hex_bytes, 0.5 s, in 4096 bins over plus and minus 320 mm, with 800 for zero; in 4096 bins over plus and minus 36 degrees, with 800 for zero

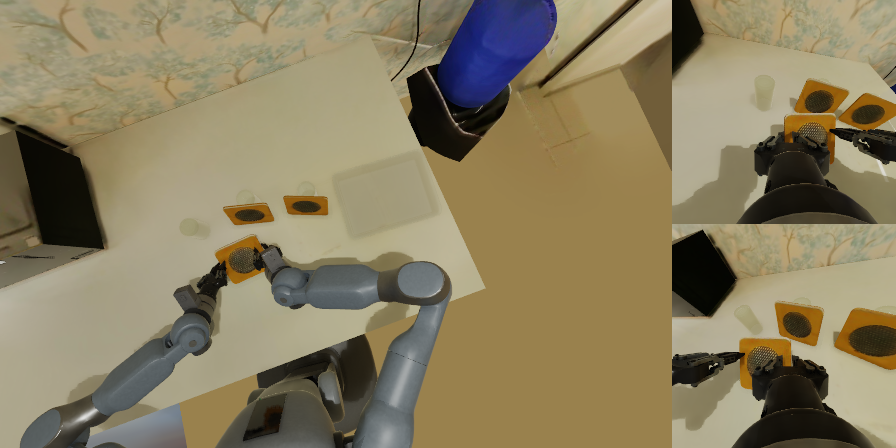R -260 1167 71, -47 79 40, 82 22 53, 21. L -381 1168 15, -1 79 61, 94 -20 28, 19. Camera 1273, 0 99 13, 100 0 0

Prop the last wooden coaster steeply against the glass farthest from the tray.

95461E8CB847D8E625D219395FC7AA85ADD7935D49
